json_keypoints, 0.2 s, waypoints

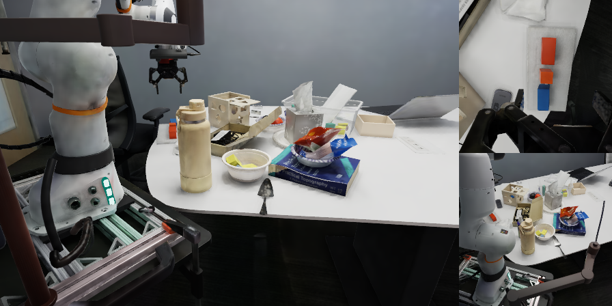R 480 317 187, -1 0 -100, -79 61 1, 87. Camera -233 -663 442, 68 62 -40, 67 -74 0
{"arm": {"points": [480.8, 317.4, 306.8, 522.1, 284.8, 186.5, 437.4, 349.8, 187.1]}}

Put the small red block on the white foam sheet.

{"done": true}
